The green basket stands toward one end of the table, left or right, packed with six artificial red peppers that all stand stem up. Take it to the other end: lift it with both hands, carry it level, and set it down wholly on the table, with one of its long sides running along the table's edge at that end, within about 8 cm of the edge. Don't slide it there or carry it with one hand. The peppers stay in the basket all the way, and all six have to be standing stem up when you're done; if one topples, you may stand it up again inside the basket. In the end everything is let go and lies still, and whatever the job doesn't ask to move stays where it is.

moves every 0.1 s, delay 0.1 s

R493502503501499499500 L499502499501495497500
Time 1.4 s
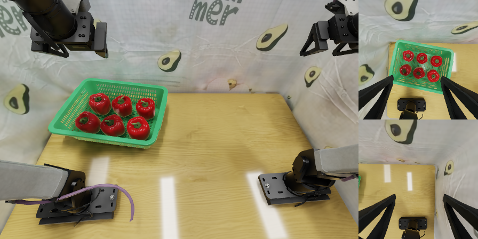C554 R597558353498590544600500505090 L445558343496589545600502505090

R485503506501498498500 L499504498502489494500
R472506508501493498491 L497508494502485492491
R464507510501490498491 L495509491503483491491
R463508510501490499495 L495507490503484492495
R462509510501490499495 L494508490503484492495
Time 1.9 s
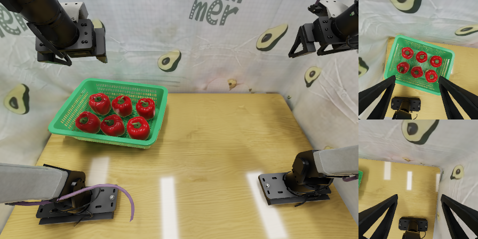C554 R589559355495590543599498514082 L444561341495590544599498515081

R461510511501489499495 L495509492502484492495
R459511511501488499500 L494511491501484492500
R472507509501493499500 L496506494501487494500
R472507508502493499495 L496507493502487494495
R468507508503491499495 L496508492502487494495
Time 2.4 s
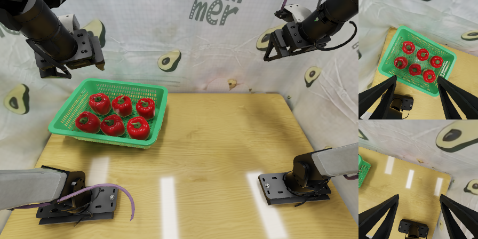C554 R572563357489590541594497533077 L443566337495590543594490532076

R459509508503488499500 L495512489501485493500
R470508508502492500500 L496506493501488495500
R471507509502492500495 L496507493502488494495
R467507509503490499495 L496509493501487494495
R459509508503487499500 L495512489501485493500
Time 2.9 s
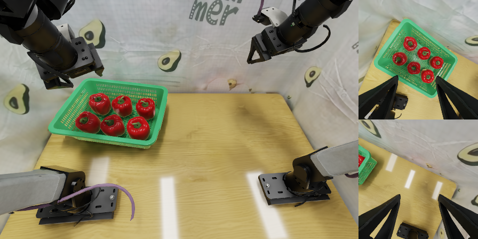C554 R559566359484590541589495546070 L442570334495591542588485544070

R453509509504485499495 L495511489501484493495
R454507511505485499495 L495512489501484493500
R454505512506484500500 L495512489501484493500
R454503512507484500495 L495513490501484493495
R452500513508484502495 L495513490501483493495
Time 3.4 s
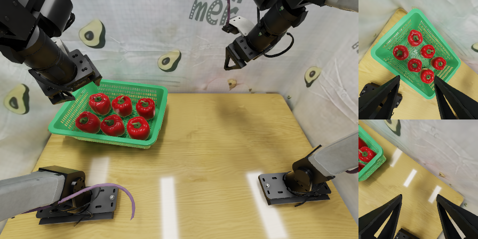C554 R542573360479590537578493562064 L440576329494592540579479558063

R451498513509484502500 L495512490501483493500
R451500513508484502495 L495512489500484493495
R451503511508484502495 L495513489500484494495
R451505510507484502500 L495513489500484494500
R450506509507484503495 L495514489500484494495
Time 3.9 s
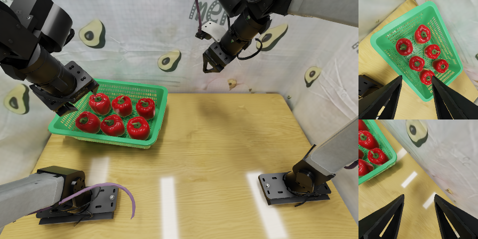C554 R525577362472589536564489576056 L439581325494592538565475571055

R449506509507484503495 L495513489500484494500
R449506509507484504500 L495513489500484494500
R449507508506483504495 L496513489500484494495
R449507507506483504495 L496514489500484494500
R449507507506483504500 L495514489500484494500
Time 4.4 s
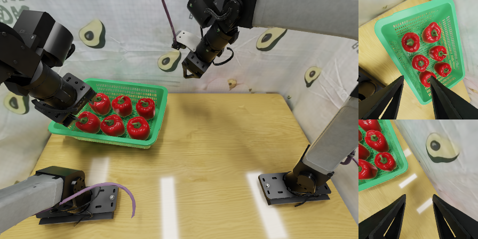C554 R510583364467588534551486585050 L438586322494593537552472580049

R449509506507483504495 L495514488500484494495
R449510505507483503495 L495513488500483494500
R451510505507484503500 L496513488500484495500
R450510505507484503500 L495514488500484495500
R452510505506484503500 L495514489499485495500
